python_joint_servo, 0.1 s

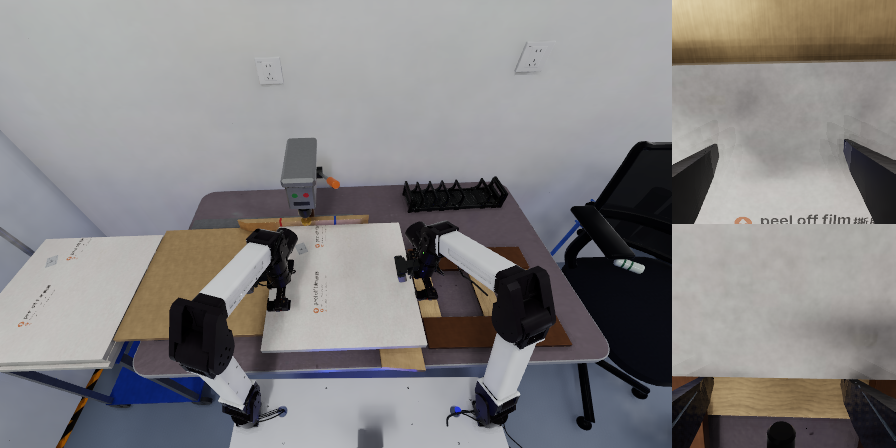R joints 20 106 84 -67 -3 -71, 320 -173 76, -3 7 -100, 100 2 -3, 87. L joints -15 93 76 -73 -1 -107, 278 225 110, -2 0 -100, 100 4 -2, 87. Camera -119 55 863, 67 2 -75, 0 -100 -3
right.servo_j([0.346, 1.847, 1.460, -1.173, -0.057, -1.239])
right.gripper.move(0.087)
left.servo_j([-0.270, 1.618, 1.324, -1.270, -0.013, -1.875])
left.gripper.move(0.087)

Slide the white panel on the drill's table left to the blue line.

right.servo_j([0.468, 1.890, 1.526, -1.127, -0.162, -1.133])
left.servo_j([-0.271, 1.619, 1.325, -1.270, -0.013, -1.875])
left.gripper.move(0.088)
